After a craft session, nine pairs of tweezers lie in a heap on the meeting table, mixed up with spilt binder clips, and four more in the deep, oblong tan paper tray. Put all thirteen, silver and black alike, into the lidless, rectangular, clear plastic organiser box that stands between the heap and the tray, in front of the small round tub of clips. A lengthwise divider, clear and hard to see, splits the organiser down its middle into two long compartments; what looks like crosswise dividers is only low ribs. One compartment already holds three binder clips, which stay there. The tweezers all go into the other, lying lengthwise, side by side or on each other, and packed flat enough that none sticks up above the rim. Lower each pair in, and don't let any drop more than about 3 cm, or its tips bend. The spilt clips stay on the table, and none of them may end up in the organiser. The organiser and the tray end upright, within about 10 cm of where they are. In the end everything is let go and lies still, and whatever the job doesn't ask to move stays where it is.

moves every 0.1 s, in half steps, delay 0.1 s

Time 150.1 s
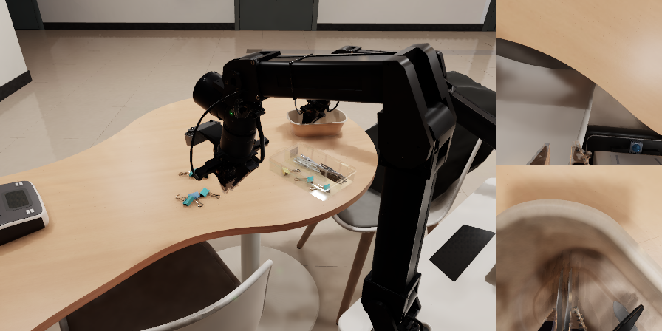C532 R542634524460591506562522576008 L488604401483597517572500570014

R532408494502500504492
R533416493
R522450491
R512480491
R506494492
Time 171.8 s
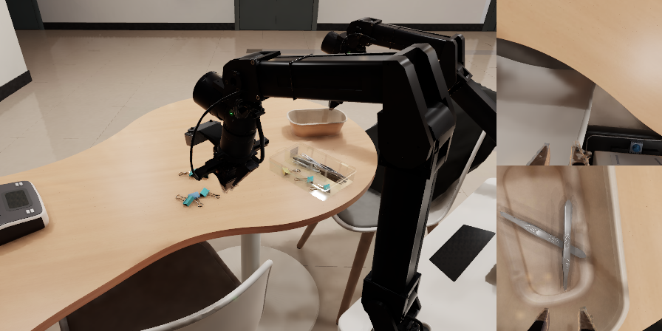C532 R562619528481597516509486599019 L488604401483597517572500570014

R499504494
R501506496
R501508496
R501508496
R501508496
R497532500495500496500
R495556504496500495500
R494570505496502492500
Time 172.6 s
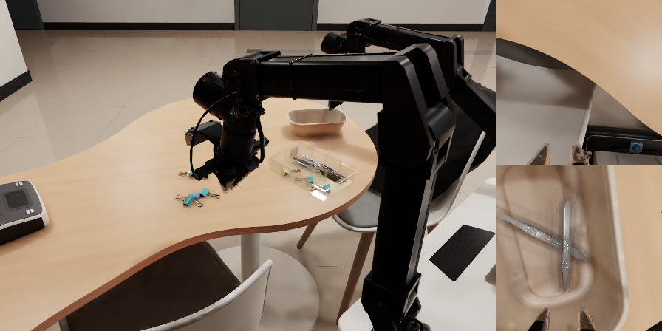C532 R562623528481597515509486599019 L488604401483597517572500570014

R493568510498502493500
R494558508498502493500
R494548505
R497538500498502496500
R498532499
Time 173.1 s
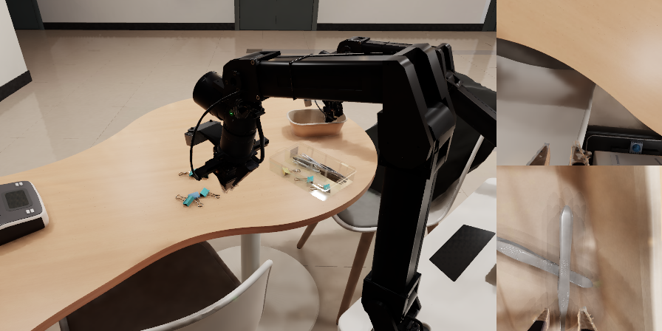C532 R561634530485598514509487599019 L488604401483597517572500570014

R500524497498500496494
R500514497498500496494
R501506496
R505510494
R503510492
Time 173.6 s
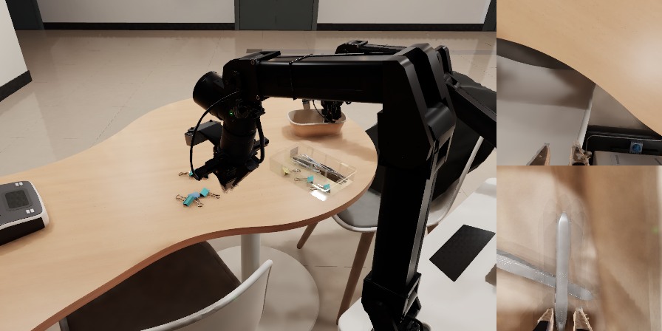C532 R560636530486598514509487599014 L488604401483597517572500570014

R502508494
R501510496
R502510497
R501510496497500498486
R501510496497500498486
R504512495497500498494
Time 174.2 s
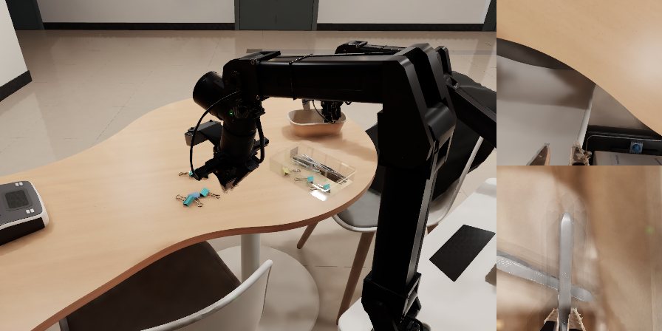C532 R560637530486598514509487599007 L488604401483597517572500570014

R505510494497500498494
R505512494497502498494
R505492494498502499494
R506472492500500500494
R511446488502500501494
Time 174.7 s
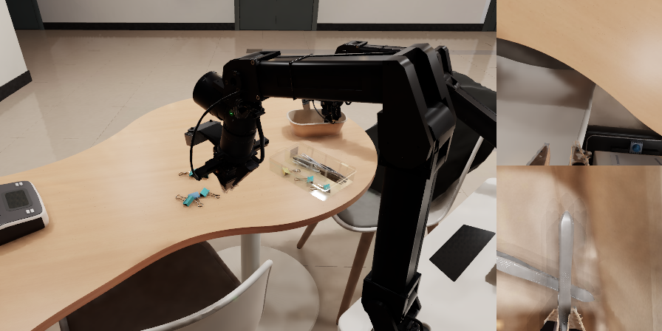C532 R560636530486598514509487599007 L488604401483597517572500570014

R511422488504500505494
R513420487505500506494
R514430485504500505494
R508462489
R503488492
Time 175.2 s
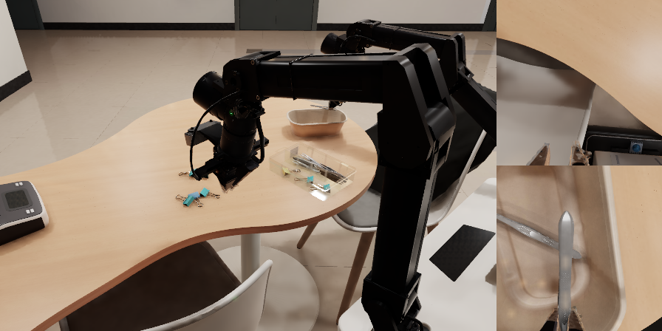C532 R562619529481596519510483598007 L488604401483597517572500570014

R502504494
R501506496
R501508496
R501508496
R501506496
R501506496
R501508496
R501508496
R501508496
R501508496
R501508496
R490508467494510498494
R480508437491520498494
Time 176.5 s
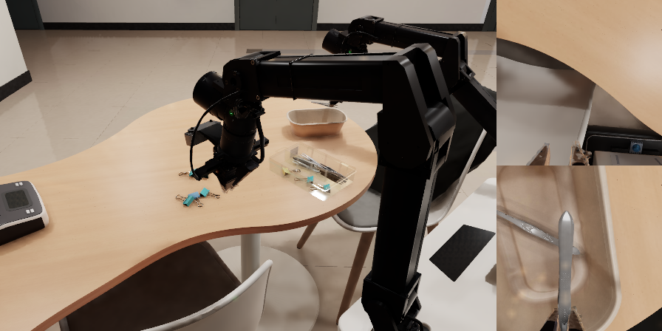C532 R563618528481596519511483598007 L488604401483597517572500570014

R481506443493516500494
R478496446493518502494
R481496445493526502494
R478502430492530501494
R483502447493520500494
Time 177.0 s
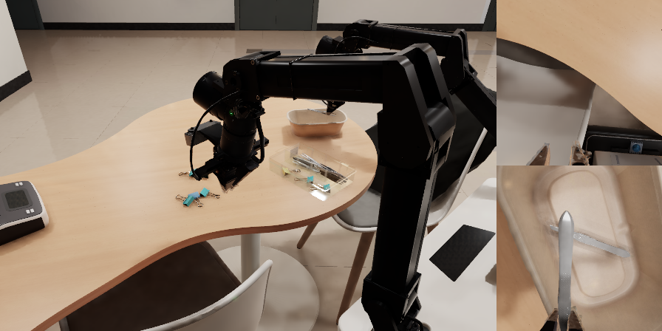C532 R558619514483597516526489596007 L488604401483597517572500570014

R485500451493520502494
R487500445493526500494
R477502427492528501494
R482500444493518500494
R488504450494520498494
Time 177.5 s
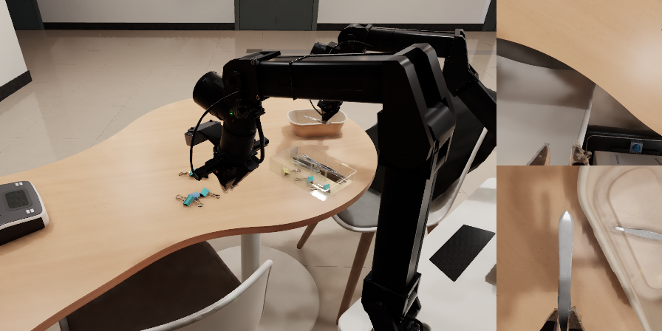C532 R551619498484598513541494591006 L488604401483597517572500570014

R486504446493526500494
R480510427491528498494
R484510445492518497494
R488510450494520498494
R487510445493526500494
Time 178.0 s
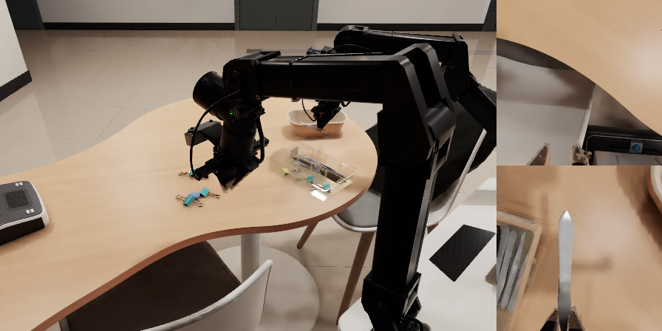C532 R547618487485598512554498584006 L488604401483597517572500570014

R479510429494528501494
R486510446496520499494
R490526457494520498494
R490536460495524496494
R485540453495522496494
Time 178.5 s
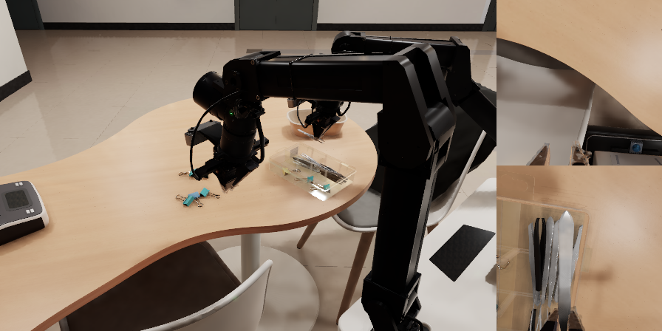C532 R543620475485598510567503574006 L488604401483597517572500570014

R491544466496512495494
R498544489496508495494
R500540503499506494494
R502536501499502494494
R502530497
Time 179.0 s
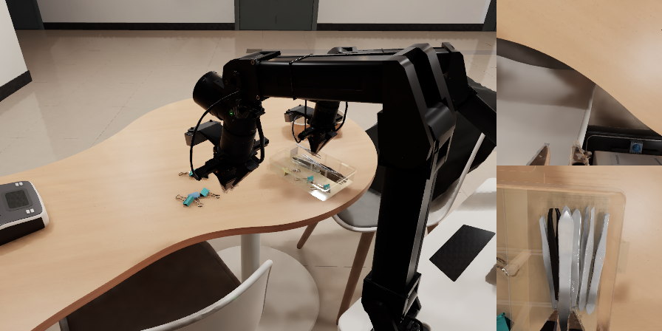C532 R541629470488599509573502569006 L488604401483597517572500570014

R501526498
R501524498
R501524498
R502524497
R501520498
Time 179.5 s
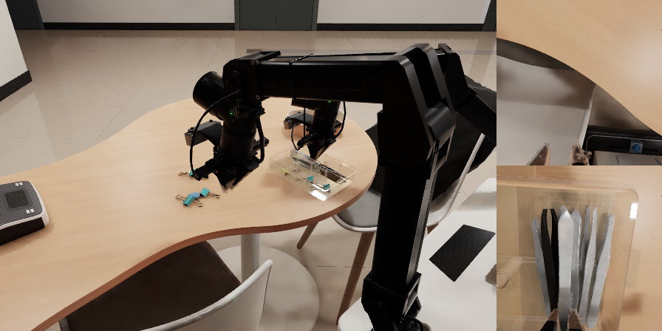C532 R541633470489599509573502569006 L488604401483597517572500570014

R501512498
R501506498
R501506498
R504504498
R504504498
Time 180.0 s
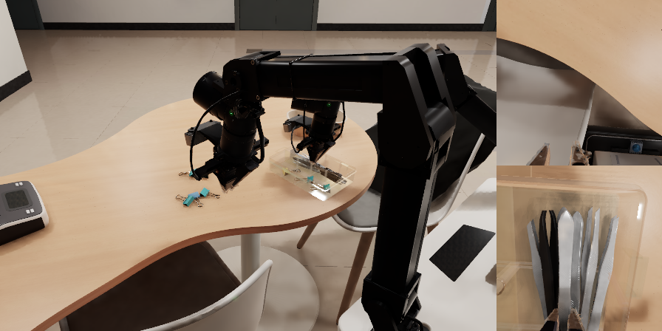C532 R541634470489599509573502569006 L488604401483597517572500570014

R504504498
hold
hold
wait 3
R501502498500500497514
R501500498500500497508
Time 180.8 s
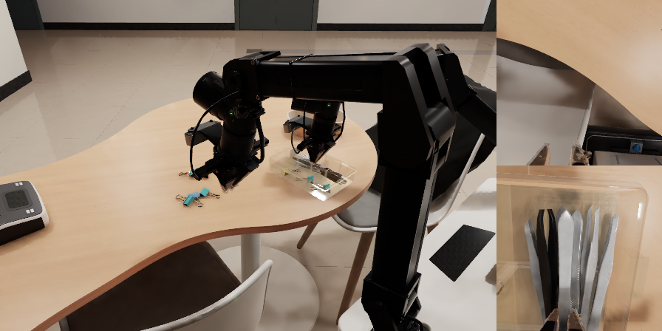C532 R541634470490599509573502569009 L488604401483597517572500570014

R504472498500500500505
R507446498
R510436507500482500505
R514444518502468501505
R521468536501458498500
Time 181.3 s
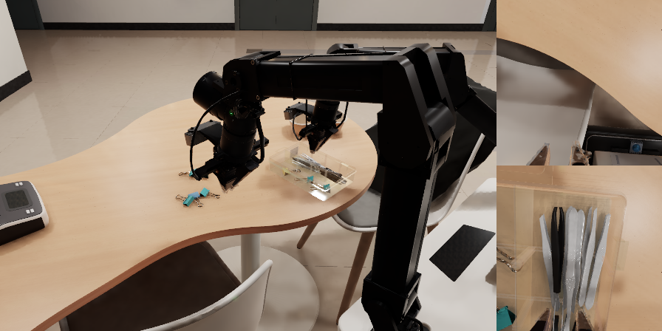C532 R542625470488599509568502573017 L488604401483597517572500570014

R518476552502456501500
R518488556503456502500
R514494554502456504500
R510494553502454507500
R510494553504454508500
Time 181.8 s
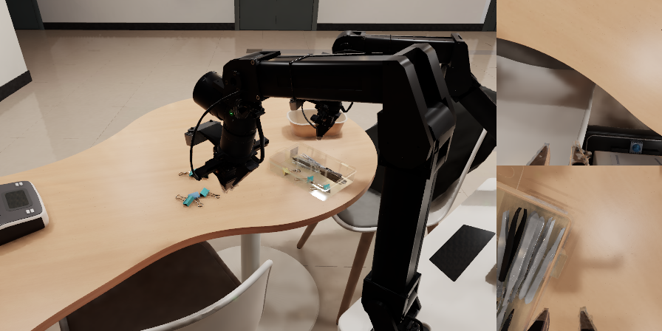C532 R547621484484599505538501592019 L488604401483597517572500570014

R510494556504454508500
R509492554504454508500
R510494553504454508500
R510492553507454508500
R509492554507454510500
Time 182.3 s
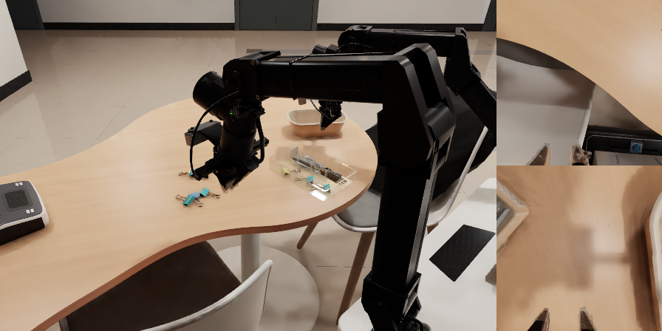C532 R551620498479598502505499600019 L488604401483597517572500570014

R509492554507454510500
R509494554506454509500
R509498554507454508500
R514510551506454505500
R515512547505456506500
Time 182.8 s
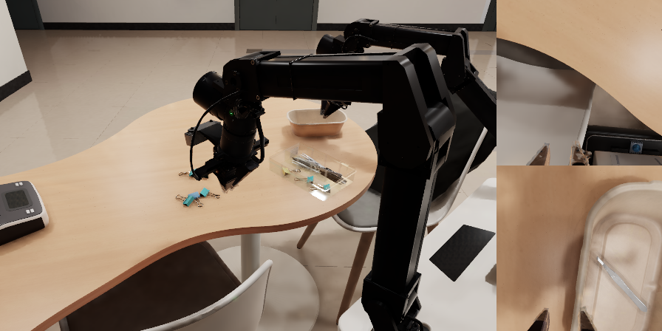C532 R555618512472596501472491596019 L488604401483597517572500570014

R508508526504470505500
R505508524504474505500
R502508524504472508500
R504508528504474508500
R503508522501484506500
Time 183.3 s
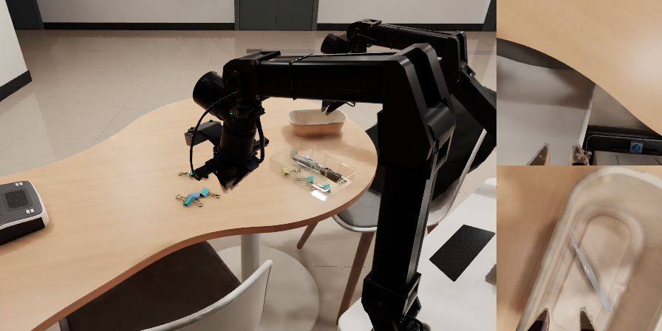C532 R558619520468595499453485587019 L488604401483597517572500570014

R499508514501486506500
R500508507501484506500
R500506510501486506500
R501502516502488507500
R499502514502488507500
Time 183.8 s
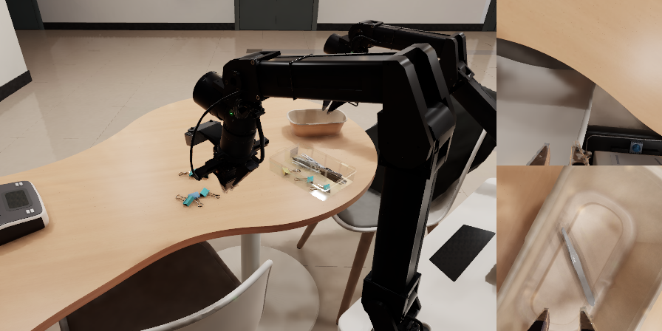C532 R559620524466594499445481581019 L488604401483597517572500570014

R499506512501488506500
R498506509501488506500
R496506505499492504500
R494504501
R495504496
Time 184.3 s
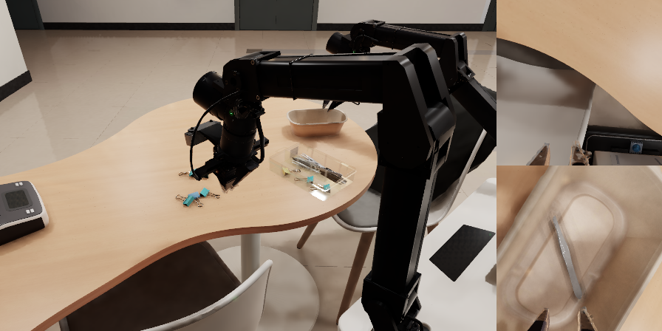C532 R559620526464593499441477577019 L488604401483597517572500570014

R495506496
R497506498
R495504496
R495504496
R497504498
R497504498
R495504496
R495502496
R495502496
R495502496
R485526496495498504500
R474548495492498504500
R466564492489498504500
R466566489489498504500
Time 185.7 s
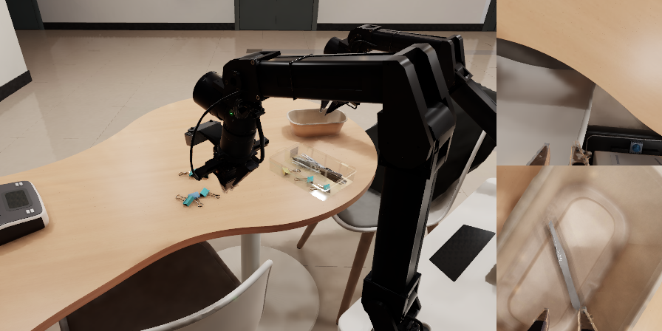C532 R557626526463593497440479577019 L488604401483597517572500570014

R472552491492500507500
R479544494494500505500
R487534497495500504500
R490528497
R494520495
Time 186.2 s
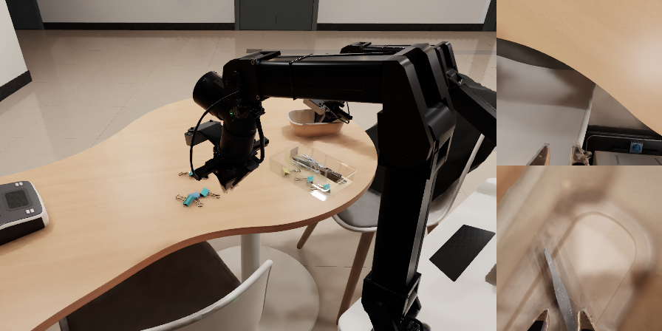C532 R554636525462593495440480578019 L488604401483597517572500570014

R494514495
R494514495496500502481
R495514496496500502481
R496512495496500499493
R496512495496500499494
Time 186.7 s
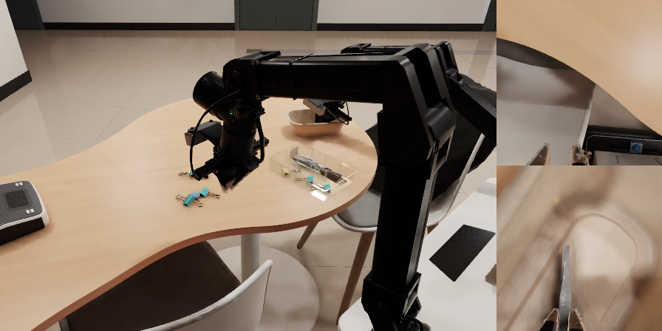C532 R553637525461592494440480578007 L488604401483597517572500570014

R498512496496500499494
R499498494
R501484496497500500494
R508466496499500502494
R512454497
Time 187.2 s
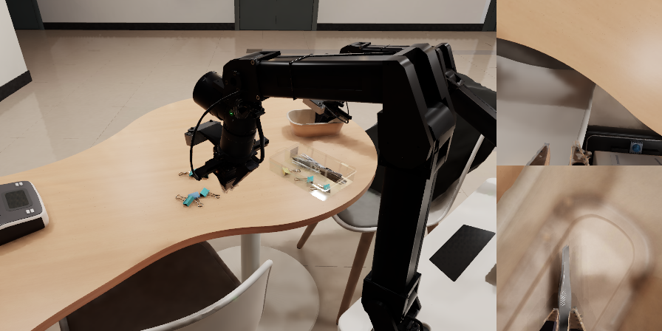C532 R553635525462592494440481578007 L488604401483597517572500570014

R519438502501498506494
R525432504
R525436504
R521444499499500504494
R512466494
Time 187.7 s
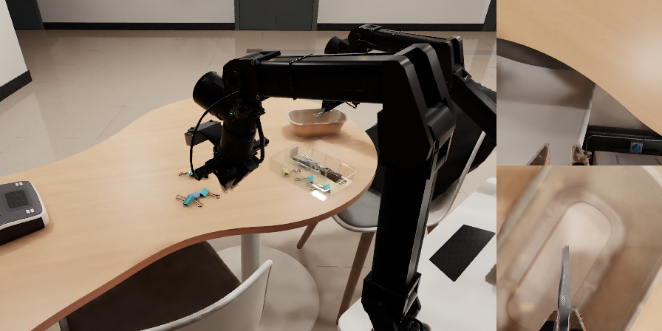C532 R559621527461592496441478578007 L488604401483597517572500570014

R502484494
R499498494
R499500494
R496496495
R495492496
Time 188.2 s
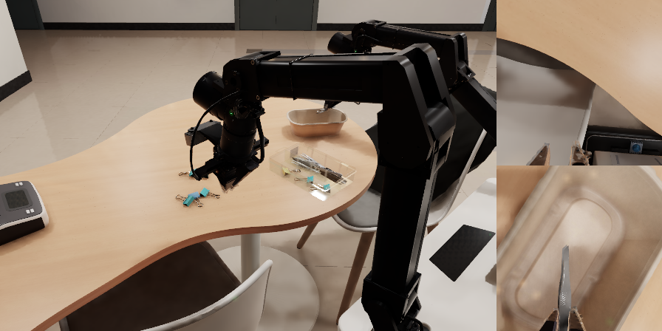C532 R559620526461592496441478578007 L488604401483597517572500570014

R495492496
R495492496
R495492496
R495492496
R497494498
R497494498
R497494498
R497496498
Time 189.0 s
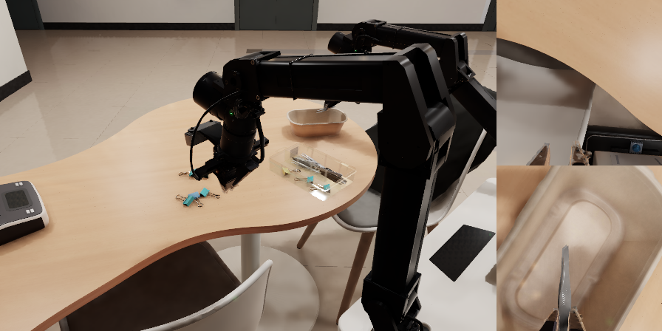C532 R559620526460592496441478578007 L488604401483597517572500570014

R497496498
R496496499
R490496480496514499494
R484498458491528496494
R477498447492538494494
R475494451494542495494
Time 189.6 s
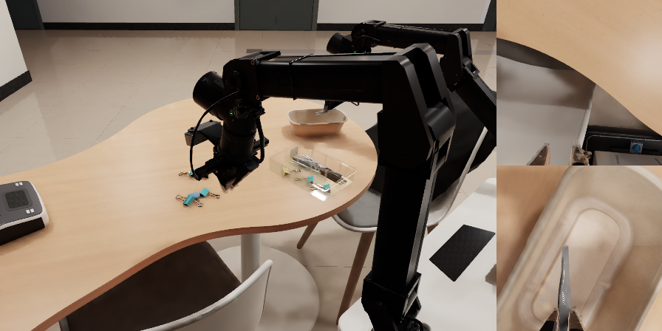C532 R558620521462593496449482584007 L488604401483597517572500570014

R479496459495546494494
R483500459495546494494
R483502457495546494494
R481500455495546496494
R481498455497546498494
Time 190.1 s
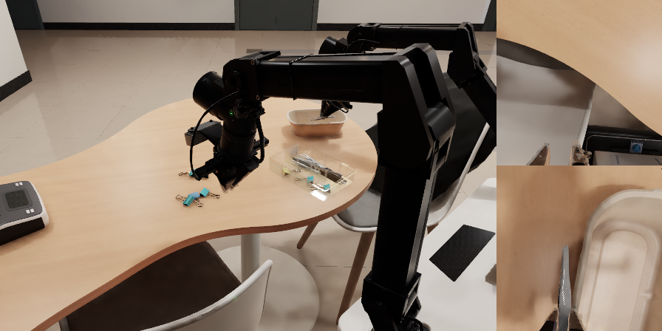C532 R552620507469595505481489597007 L488604401483597517572500570014

R480498457498546496494
R480498457498546496494
R484500455497548498494
R487506455497548498494
R487508455500548497494
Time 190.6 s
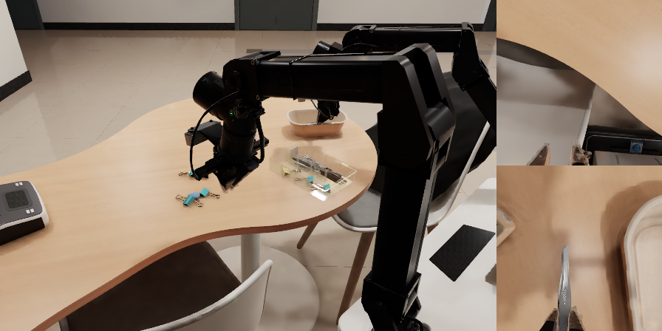C532 R547618495474596513515490598007 L488604401483597517572500570014

R487506455500548497494
R484506455500546497494
R486510456501546498494
R488510456501548498494
R486510456503548500494
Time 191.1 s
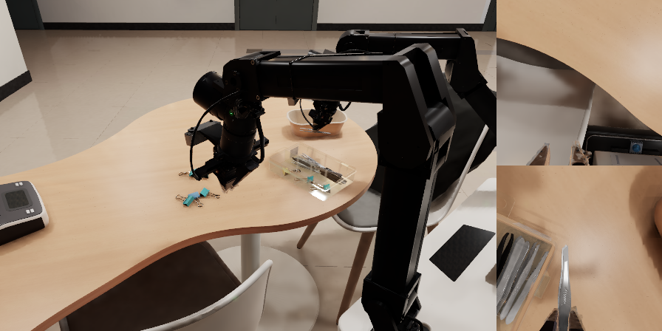C532 R542618483481596522547490588007 L488604401483597517572500570014

R487512457504548501494
R491526463504546501494
R493536467506544502494
R498528486504528501494
R500530500503514500494
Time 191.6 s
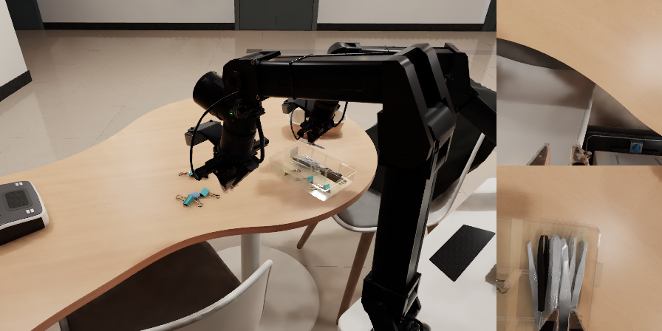C532 R539622473486595528570489571007 L488604401483597517572500570014

R501536508504506498494
R498536509
R495524506
R495516506
R498512506
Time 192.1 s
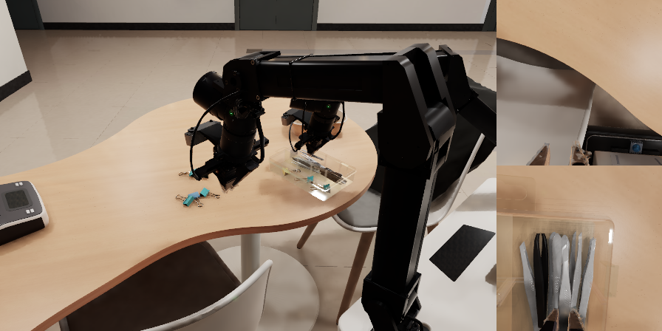C532 R540631473489595529572488568007 L488604401483597517572500570014

R498510506
R498510506
R498510506
R498508506
R499506504
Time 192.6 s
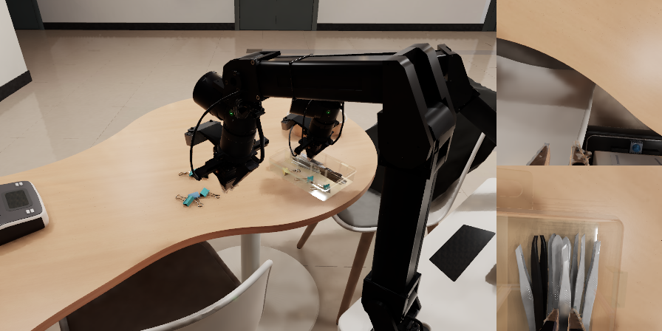C532 R540633473488595529572488568007 L488604401483597517572500570014

R499506504
R500504503
R500504503
R500504503
R500504503
R500504503
R500504503
R500504503
R500504503
R500504503
R500504503
R500504503
R500504503
R500504503501500498514
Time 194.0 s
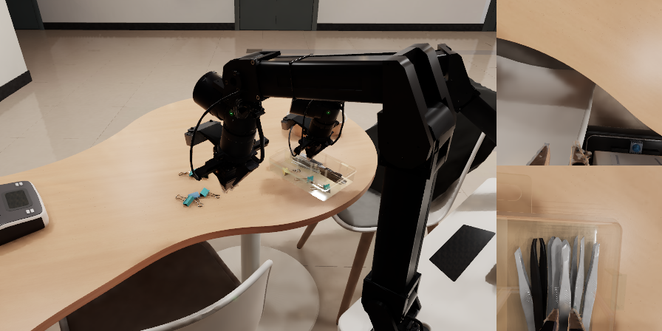C532 R539633474488595530573488568007 L488604401483597517572500570014

R500504503500500497508
R502476501
R506448499
R518418496499500502500
R532408491
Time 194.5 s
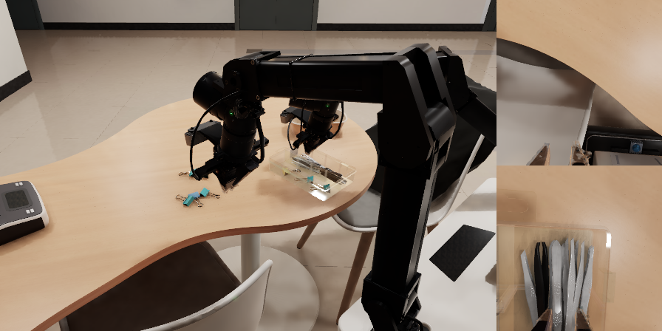C532 R539625474488594531573488568015 L488604401483597517572500570014

R551408486498500499540
R563408483500500497540
R565424481500500497540
R562438485500500497540
R539464492498500499527
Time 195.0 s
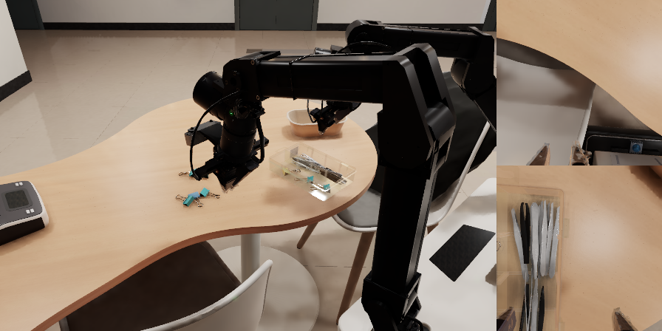C532 R552606470489595530572487568077 L488604401483597517572500570014

R517484498500500500511
R506498499
hold
R500494500
R500494500
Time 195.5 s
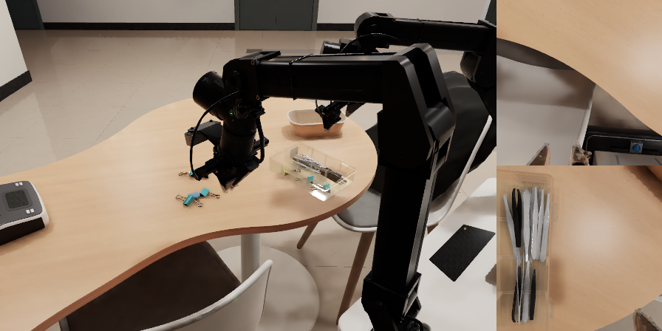C532 R554605470489595530572487568087 L488604401483597517572500570014

R500494500
R502496501
R503496500
hold
hold
R502496501
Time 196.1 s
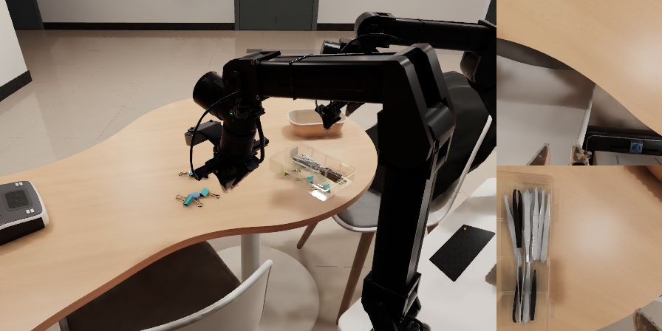C532 R554604470489595530572487568087 L488604401483597517572500570014

hold
hold
hold
hold
hold
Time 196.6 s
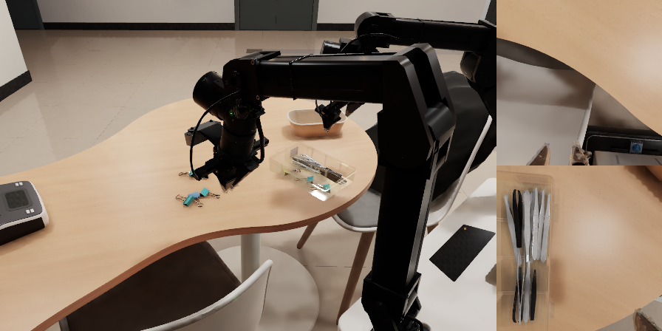C532 R554604470489595530572487568087 L488604401483597517572500570014

hold
hold
hold
hold
hold
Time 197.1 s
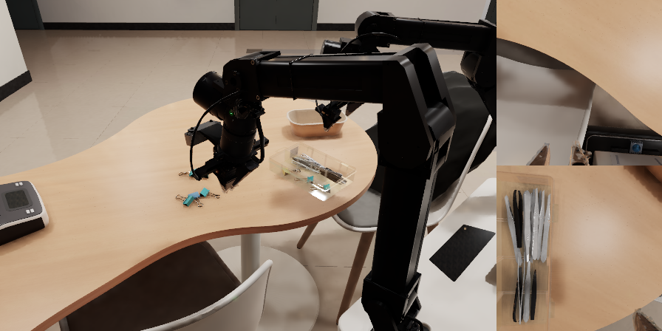C532 R554604470488595530572487568087 L488604401483597517572500570014

done
